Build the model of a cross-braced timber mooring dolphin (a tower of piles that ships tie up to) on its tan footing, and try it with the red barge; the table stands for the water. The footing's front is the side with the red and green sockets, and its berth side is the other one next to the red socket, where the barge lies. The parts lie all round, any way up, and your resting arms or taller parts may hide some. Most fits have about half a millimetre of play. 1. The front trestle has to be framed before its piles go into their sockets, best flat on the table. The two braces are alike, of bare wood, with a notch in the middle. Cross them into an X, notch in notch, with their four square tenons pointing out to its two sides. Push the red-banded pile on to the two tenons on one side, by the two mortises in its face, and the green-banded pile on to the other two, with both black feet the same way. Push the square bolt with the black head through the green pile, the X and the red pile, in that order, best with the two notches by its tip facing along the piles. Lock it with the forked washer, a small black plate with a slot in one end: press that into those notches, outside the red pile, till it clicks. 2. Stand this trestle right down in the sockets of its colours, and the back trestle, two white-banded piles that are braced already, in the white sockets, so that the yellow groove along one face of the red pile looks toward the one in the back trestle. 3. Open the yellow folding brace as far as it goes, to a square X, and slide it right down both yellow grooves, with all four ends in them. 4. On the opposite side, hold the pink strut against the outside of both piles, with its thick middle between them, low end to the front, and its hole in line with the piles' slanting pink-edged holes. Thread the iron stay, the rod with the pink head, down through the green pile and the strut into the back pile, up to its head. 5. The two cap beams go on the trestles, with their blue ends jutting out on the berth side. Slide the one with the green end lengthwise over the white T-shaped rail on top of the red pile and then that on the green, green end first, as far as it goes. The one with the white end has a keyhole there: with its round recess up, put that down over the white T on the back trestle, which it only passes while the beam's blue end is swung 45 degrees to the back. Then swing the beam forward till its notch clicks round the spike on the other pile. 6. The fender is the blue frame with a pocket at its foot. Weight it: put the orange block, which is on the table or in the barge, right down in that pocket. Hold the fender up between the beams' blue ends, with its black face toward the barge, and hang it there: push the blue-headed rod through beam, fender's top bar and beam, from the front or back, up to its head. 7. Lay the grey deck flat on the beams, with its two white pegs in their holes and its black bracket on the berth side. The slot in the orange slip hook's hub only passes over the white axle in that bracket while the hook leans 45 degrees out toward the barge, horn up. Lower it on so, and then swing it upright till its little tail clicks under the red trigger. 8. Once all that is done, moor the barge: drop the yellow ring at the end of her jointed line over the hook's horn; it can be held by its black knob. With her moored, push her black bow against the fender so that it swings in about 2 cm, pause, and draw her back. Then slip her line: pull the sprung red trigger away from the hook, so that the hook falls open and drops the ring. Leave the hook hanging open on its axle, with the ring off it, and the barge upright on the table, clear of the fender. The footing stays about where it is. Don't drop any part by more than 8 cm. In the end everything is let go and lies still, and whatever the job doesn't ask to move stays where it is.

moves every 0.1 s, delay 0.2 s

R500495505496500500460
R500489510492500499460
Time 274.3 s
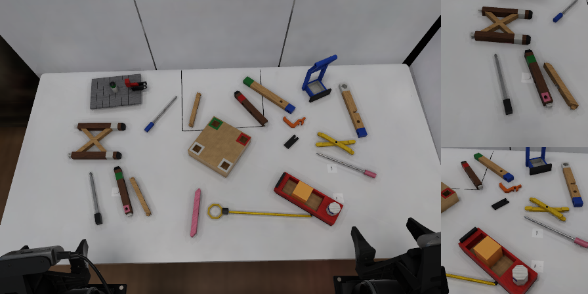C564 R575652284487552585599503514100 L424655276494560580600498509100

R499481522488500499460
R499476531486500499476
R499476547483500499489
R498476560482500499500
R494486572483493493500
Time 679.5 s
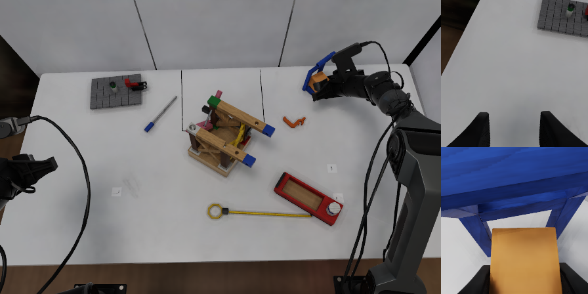C564 R575702400466573559587502549040 L408639311479573566595498532032

R502492506504495500490
R502492506504495500490
R502492507504495500490
R503492507504495500490
R503492507504495500490
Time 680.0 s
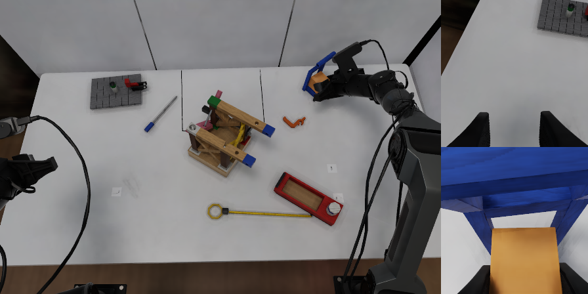C564 R575702400461572557584502555040 L408639311479573566595498532032

R502493506503497500490
R502493506503499500490
R502493506503500500490
R502493506503500500490
R502492506503500499490
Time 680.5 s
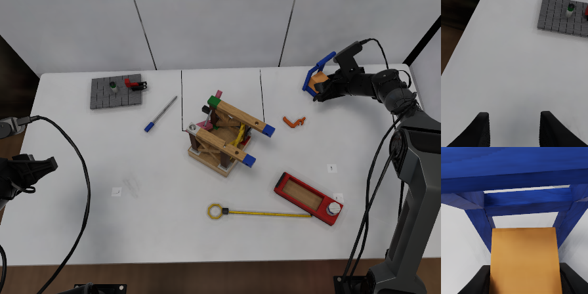C564 R575702400458572556582502558040 L408639311479573566595498532032

R502493506503500499490
R501493505
R500494504
R500494503
R500494502
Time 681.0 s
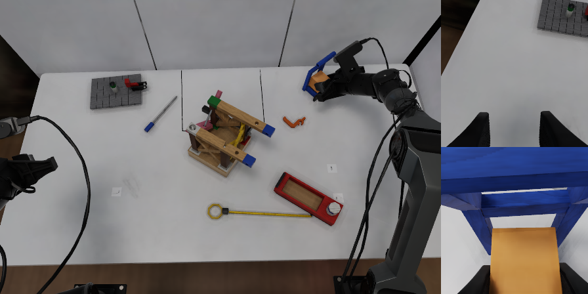C564 R576702401458571556581501559040 L408639311479573566595498532032

R499495502
R499495502
R499495502
R499495502
R499496501
R499497501
R499497501
R499498500
R499498500
R499498500
hold
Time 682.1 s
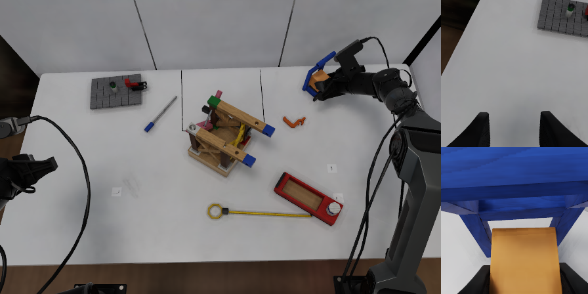C564 R576701401458571557581501558040 L408639311479573566595498532032

hold
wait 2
R499502500499498500490
R499502501499497500490
R498503501499496500490
R498506499498495500490
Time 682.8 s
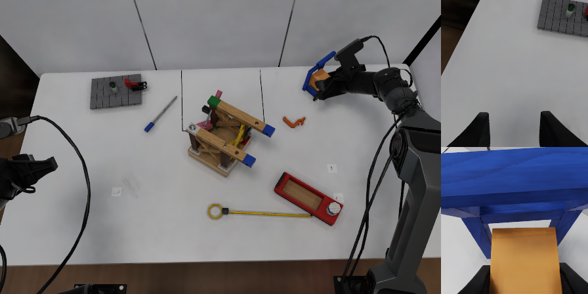C564 R576699402459570558581500558040 L408639311479573566595498532032

R499509497497496500490
R500509497497497500490
R501508497498498500490
R501508497
R502506497
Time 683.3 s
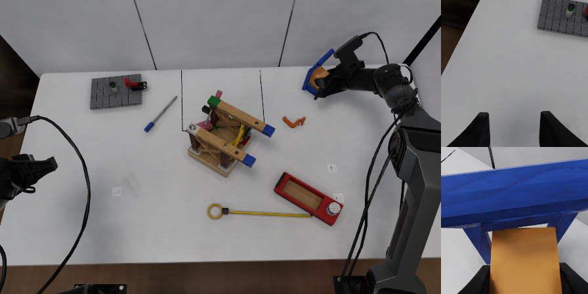C564 R575700403457570556579500561040 L408639311479573566595498532032

R502504498
R502502499
hold
hold
hold
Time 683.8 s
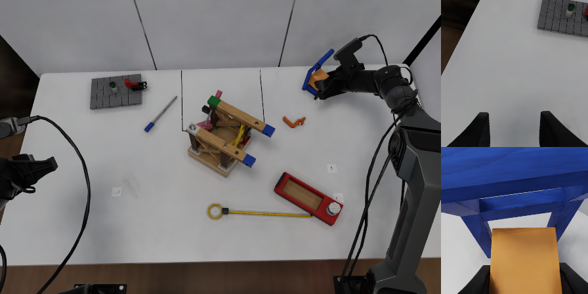C564 R576701402456571555579501561040 L408639311479573566595498532032

R499500501500497500490
R499500501500496500490
R500500501500494500490
R500500502500494500490
R500500502500494500490
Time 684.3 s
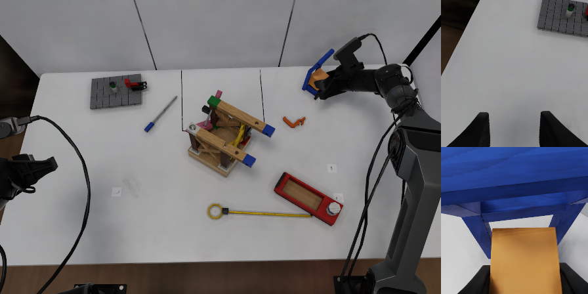C564 R575701403454571553576501565040 L408639311479573566595498532032

R499500501500495500490
R499500501500495500490
R499499501500494500490
R500499501500496500490
hold
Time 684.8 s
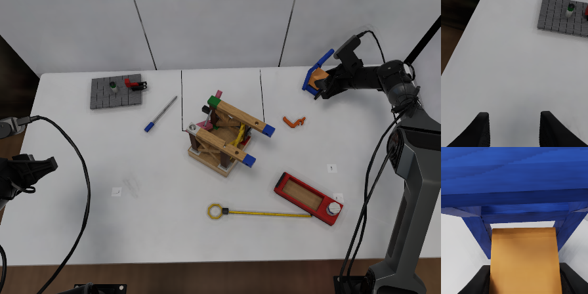C564 R575701404450571550571501571040 L408639311479573566595498532032

hold
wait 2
R500503500
R500505501500502501490
R500507501
R500509501
